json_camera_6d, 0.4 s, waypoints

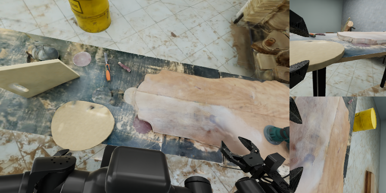R 419 203 695, -23 -57 79, 97 -15 17, 95. L -391 283 710, 57 -57 60, -20 61 77, 56. Camera 869, 10 -35 -93
{"right": {"position": [0.419, 0.203, 0.695], "rotation": [-0.022, -0.807, -0.590, 0.972, -0.154, 0.175], "gripper": 0.095}, "left": {"position": [-0.391, 0.283, 0.710], "rotation": [0.797, 0.559, -0.231, -0.202, 0.607, 0.769], "gripper": 0.056}}

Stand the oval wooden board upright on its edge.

{"right": {"position": [0.419, 0.203, 0.695], "rotation": [-0.022, -0.807, -0.590, 0.972, -0.154, 0.175], "gripper": 0.095}, "left": {"position": [-0.396, 0.304, 0.725], "rotation": [0.778, 0.587, -0.225, -0.154, 0.524, 0.838], "gripper": 0.057}}
